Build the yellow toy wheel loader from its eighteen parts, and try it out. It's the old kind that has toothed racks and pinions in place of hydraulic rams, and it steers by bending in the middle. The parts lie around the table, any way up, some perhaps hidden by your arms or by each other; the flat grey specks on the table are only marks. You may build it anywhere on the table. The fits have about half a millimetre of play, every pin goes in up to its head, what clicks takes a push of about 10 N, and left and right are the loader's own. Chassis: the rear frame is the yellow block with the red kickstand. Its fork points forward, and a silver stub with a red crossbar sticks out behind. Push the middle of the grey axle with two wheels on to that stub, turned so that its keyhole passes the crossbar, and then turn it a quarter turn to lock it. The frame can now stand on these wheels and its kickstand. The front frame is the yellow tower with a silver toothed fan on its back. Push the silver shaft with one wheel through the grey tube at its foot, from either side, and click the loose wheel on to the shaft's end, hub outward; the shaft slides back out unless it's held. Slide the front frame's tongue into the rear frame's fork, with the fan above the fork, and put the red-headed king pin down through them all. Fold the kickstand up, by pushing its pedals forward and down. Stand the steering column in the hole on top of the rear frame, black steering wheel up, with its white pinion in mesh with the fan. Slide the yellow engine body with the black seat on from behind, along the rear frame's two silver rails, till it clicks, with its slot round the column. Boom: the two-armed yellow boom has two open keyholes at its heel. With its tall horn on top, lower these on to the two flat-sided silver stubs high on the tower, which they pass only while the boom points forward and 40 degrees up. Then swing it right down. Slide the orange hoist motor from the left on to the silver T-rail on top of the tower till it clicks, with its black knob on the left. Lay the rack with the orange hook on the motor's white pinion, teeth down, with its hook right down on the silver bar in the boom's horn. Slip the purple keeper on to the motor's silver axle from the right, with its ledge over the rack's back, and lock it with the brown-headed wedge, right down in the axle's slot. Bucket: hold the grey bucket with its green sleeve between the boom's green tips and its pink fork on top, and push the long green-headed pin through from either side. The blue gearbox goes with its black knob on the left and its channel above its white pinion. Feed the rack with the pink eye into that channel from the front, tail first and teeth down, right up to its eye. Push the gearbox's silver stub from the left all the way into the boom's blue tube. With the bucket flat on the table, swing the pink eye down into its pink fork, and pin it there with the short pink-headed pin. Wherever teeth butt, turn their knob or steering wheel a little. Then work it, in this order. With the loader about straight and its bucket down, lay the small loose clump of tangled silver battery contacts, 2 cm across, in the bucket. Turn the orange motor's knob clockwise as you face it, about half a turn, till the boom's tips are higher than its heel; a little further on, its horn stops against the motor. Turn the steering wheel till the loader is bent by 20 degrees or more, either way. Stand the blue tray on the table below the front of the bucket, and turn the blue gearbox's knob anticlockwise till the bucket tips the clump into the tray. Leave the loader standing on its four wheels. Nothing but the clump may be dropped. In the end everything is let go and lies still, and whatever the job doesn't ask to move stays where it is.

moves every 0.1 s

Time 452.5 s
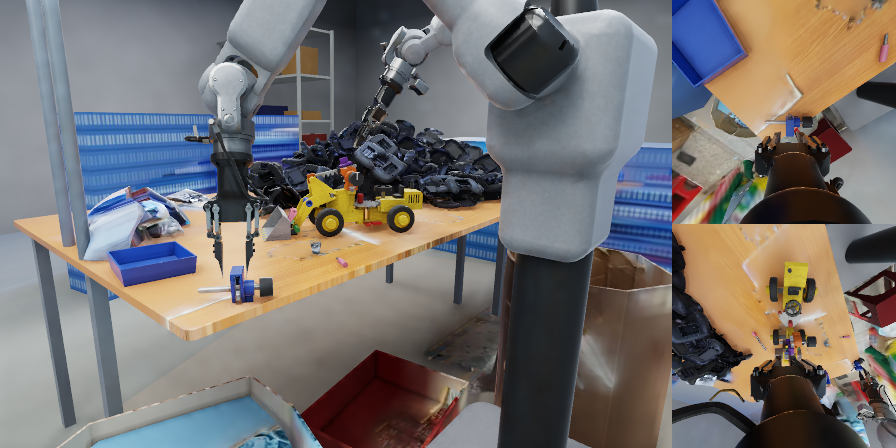C514 R513519552449585489522501403016e628413540 L457565418503596472599501515036e508418430

L503506499
L503504500501499499463
L502502501501500499463
L502501501500500499475
L501501501500500500481
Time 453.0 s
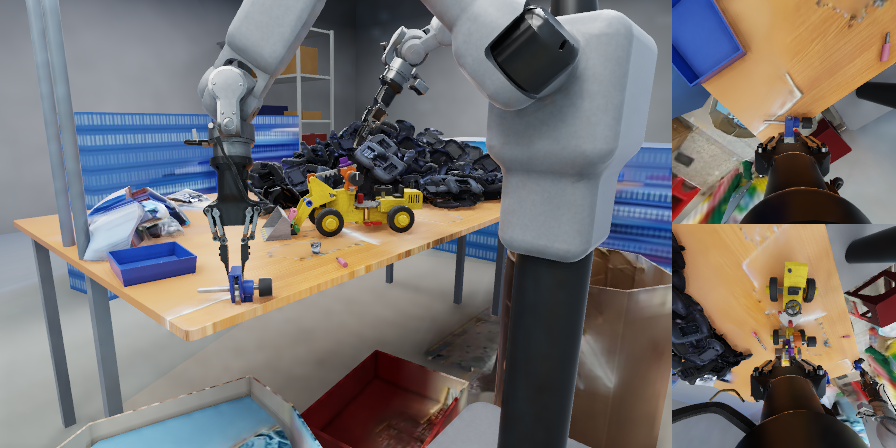C514 R513519552449585489522501403016e628413540 L458566417504596473599500515020e507419429

L501501501500500500481
L502501501500500500481
L502501501
L502501501
L502501501
L502501501
L502501501
L502501501
L502501501
L502501501
R499501502498504499511 L502501501
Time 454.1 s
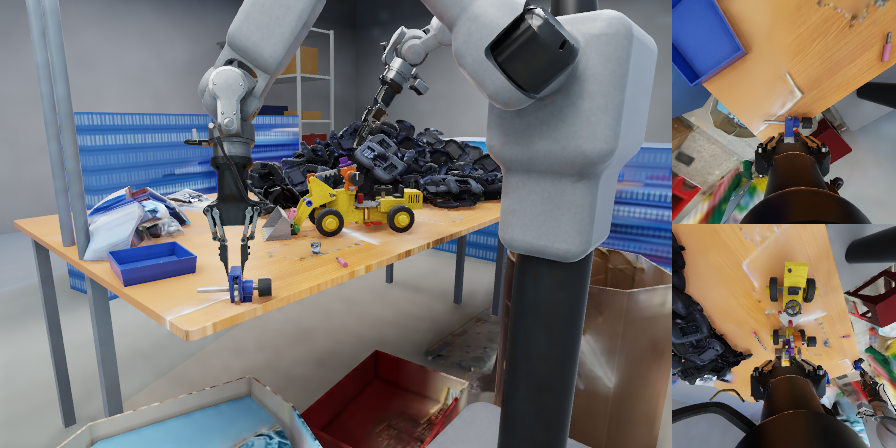C514 R513519552449585489522501403016e628413540 L458566417503596472599501516020e507419430

R497501504497508499511 L502501501
R496503506495513498508 L502501501
R495504506494517497500 L502501501
R495504507494517497500 L502501501
R495504506494517497500 L502501501
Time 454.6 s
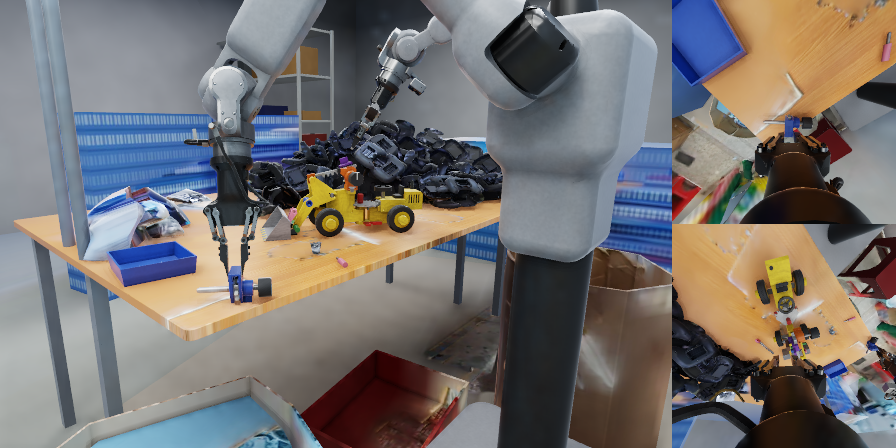C514 R511520555450586494494489401026e624412539 L458566417503596472599501516020e507419430

R495505508494518497500e485496492 L502501501
R495506508494517497500e484496491 L502501501
R495507509494517497500 L502501501
R495508509494518497500 L502501501
R495508509494517497500 L502501501
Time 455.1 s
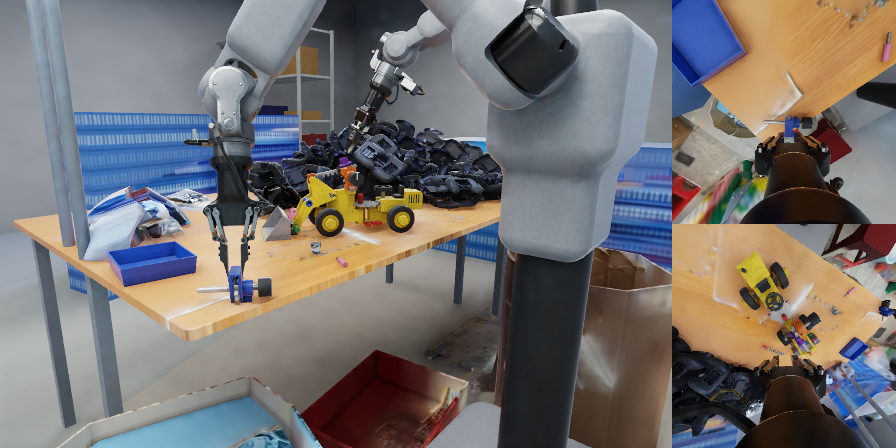C514 R507523559452588499462478410026e617412536 L458566417503596472599501516020e507419430

R495508509494517497500 L502501501
R495509510494518497500e491508507 L502501501
R495510510493518497500e493511512 L502501501
R493509508492517498500 L502501501
R492509508494517497500 L502501501
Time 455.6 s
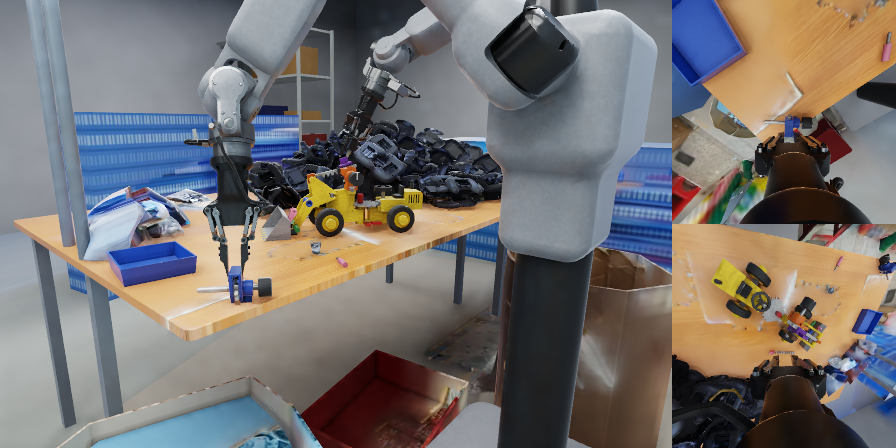C514 R504527563457590502434470431026e611415537 L458566417503596472599501516020e507419430

R493510510494517497500e491513512 L502501501
R494511510494517497500e496518520 L502501501
R492510509493518498500 L502501501
R490510507493517498500 L502501501
R492511510494517498500e491518514 L502501501
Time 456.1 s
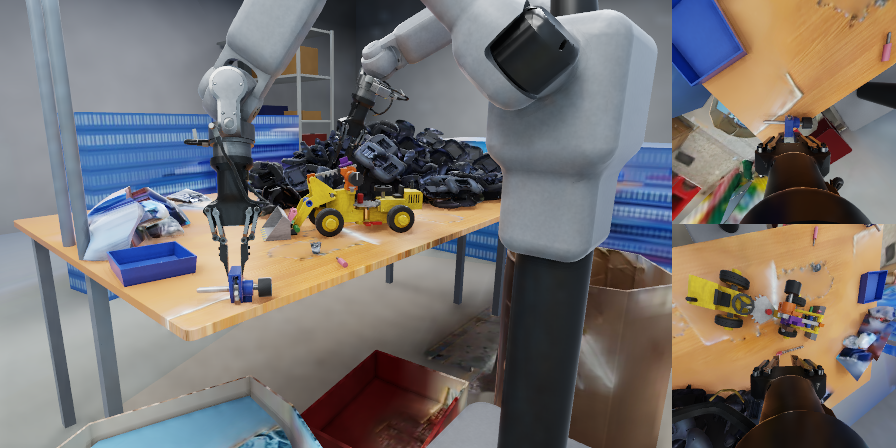C514 R500533568463593505415468459026e605421542 L458566417503596472599501516020e507419430

R492512511494518497500e493522518 L502501501
R491512508492518498500 L502501501
R490511508493518498500 L502501501
R492512510494517497500 L502501501
R491512509493517498500e491523513 L502501501
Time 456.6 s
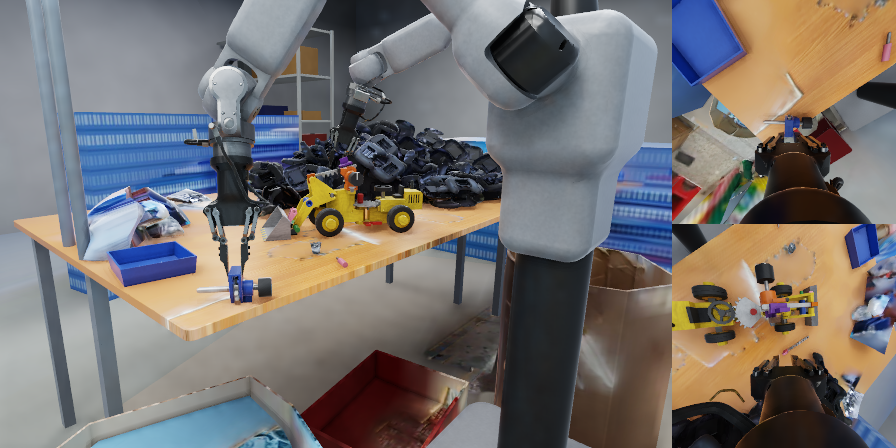C514 R496539572469595505405469493026e599430547 L458566417503596472599501516020e507419430

R492513510493518498500e493526516 L502501501
R492514509493518498500 L502501501
R491513509493517498500 L502501501
R491513509493518498500 L502501501
R492514510493518498500e490527510 L502501501
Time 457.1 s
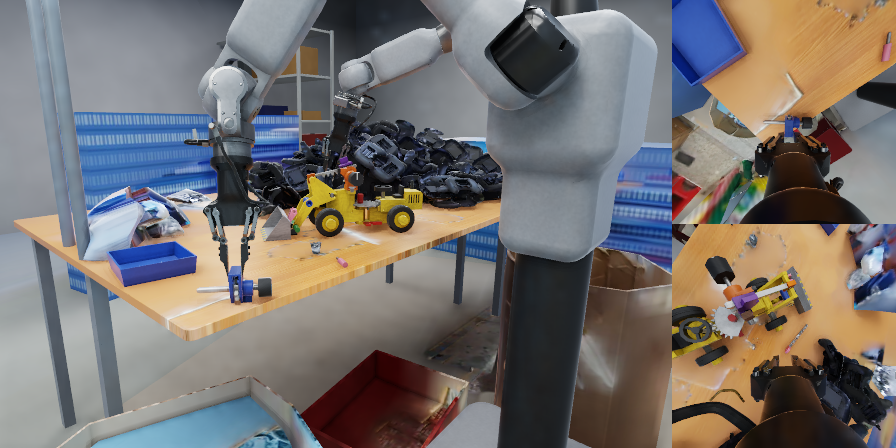C514 R492546577474597502407475528026e593441551 L458566417503596472599501516020e507419430

R492515508493518497500e490530510 L502501501
R492515508493518498500 L502501501
R491514508493518498500 L502501501
R492515507493518498500 L502501501
R493516508494518498500 L502501501
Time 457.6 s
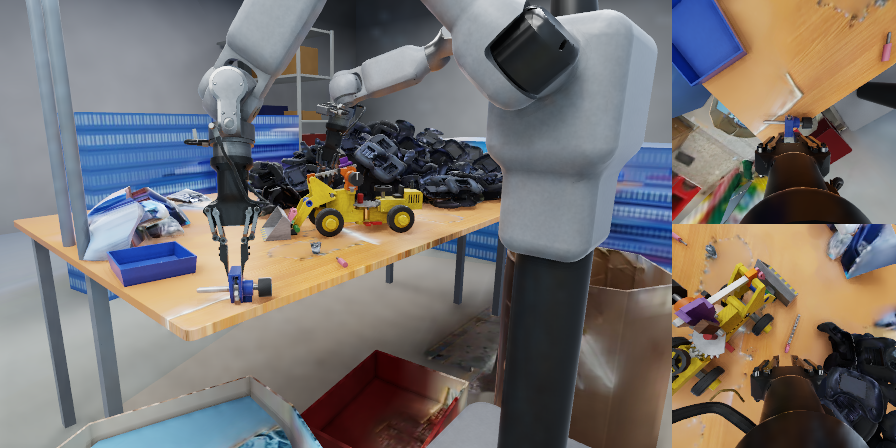C514 R489553581478598498421484559026e587454553 L458566417503596472599501516020e507419430

R494516507494517497500e489530503 L502501501
R493515506493517497500e489532502 L502501501
R493515504492518499500 L502501501
R495513504494516499500 L502501501
R497509502496511499500 L502501501
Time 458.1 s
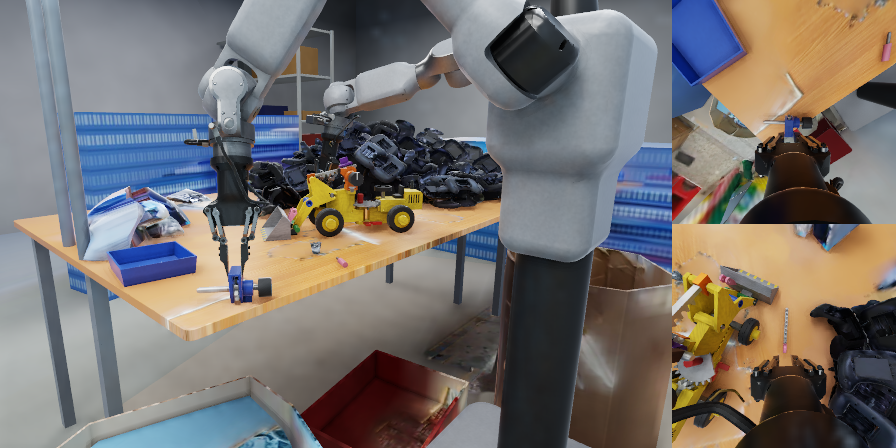C514 R486561584481598493441494581026e581466553 L458566417503596472599501516020e507419430

R497508500498506499500 L502501501
R498507499498503499500 L502501501
R499508498 L502501501
R499508500499502500500 L502501501
R499508499 L502501501
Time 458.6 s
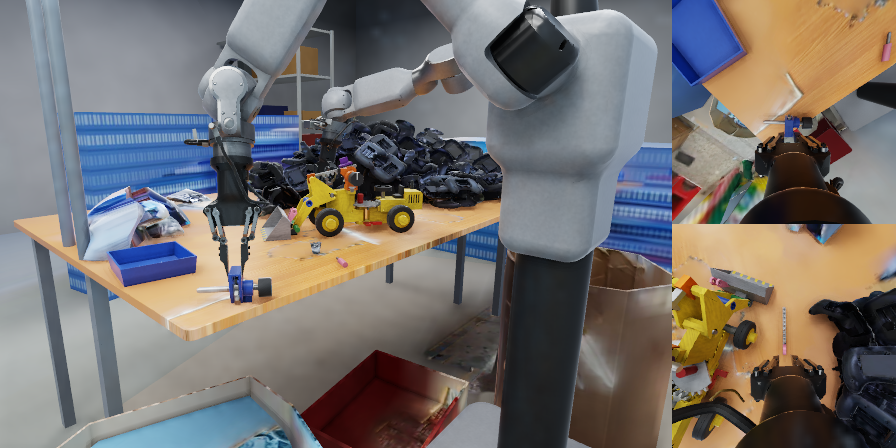C514 R485564584482598492446497584026e579470552 L458566417503596472599501516020e507419430

R498507498499502500500 L502501501
R499504498 L502501501
L502501501
L502501501
L502501501
L502501501
L502501501
L502501501
L502501501
R498505500 L502501501
